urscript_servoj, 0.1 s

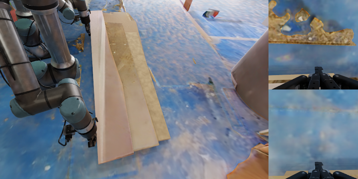R joints -3 -88 137 -142 -82 -74, 145 -619 38, 13 -4 -99, 32 95 0, 0. L joints 81 -85 135 -148 -91 9, 435 289 42, 12 -4 -99, 32 95 0, 0. Camera 127 -884 755, 39 49 -78, 86 -50 11
servoj([-0.0590, -1.5340, 2.3989, -2.4753, -1.4393, -1.2963]) # right
rq_move(254) # right
servoj([1.4100, -1.4758, 2.3570, -2.5753, -1.5928, 0.1639]) # left
rq_move(254) # left

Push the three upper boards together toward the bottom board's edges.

servoj([-0.0385, -1.5192, 2.3891, -2.4855, -1.4361, -1.2766]) # right
servoj([1.4025, -1.4476, 2.3179, -2.5750, -1.5939, 0.1578]) # left
rq_move(255) # left
